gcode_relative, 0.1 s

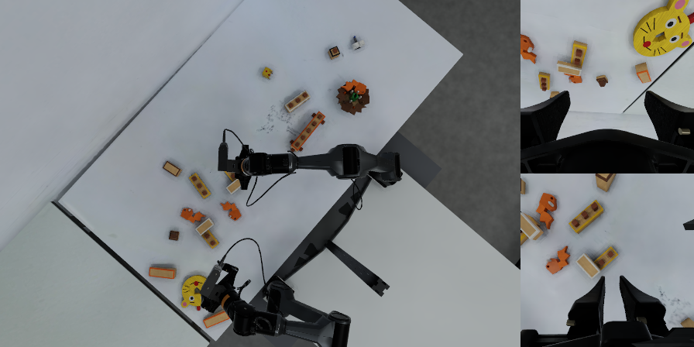R 386 50 104, 21 17 -96, 64 -77 0, 24. L 212 369 171, 56 12 -82, -19 98 1, 100. Camera 284 52 1340, 3 -3 -100, -75 -66 0

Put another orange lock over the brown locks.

T1 G91 G1 X-4.0 Y5.9 Z-0.8 A0.3 B0.2 C-0.4 S24.9
T2 G91 G1 X0.1 Y-0.1 Z-0.3 A0.0 B0.0 C0.0 S99.8
